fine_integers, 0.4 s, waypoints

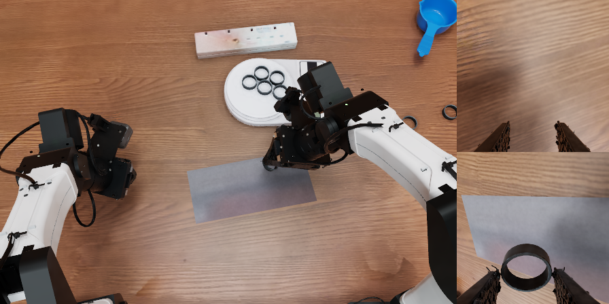R 290 -35 77, -2 52 -85, 8 -85 -52, 31. L 277 252 61, 27 -27 -92, -31 -93 18, 28. Camera 21 46 901, 33 1 -94, -2 -100 -1
28978,-3466,7735,-25857,-1172,13,3073,27704,25232,6103,28454,-4167,4579,2845

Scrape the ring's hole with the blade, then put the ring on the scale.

28822,-1036,11017,-22813,-249,105,0,31073,32735,6424,28464,-12842,2104,4050
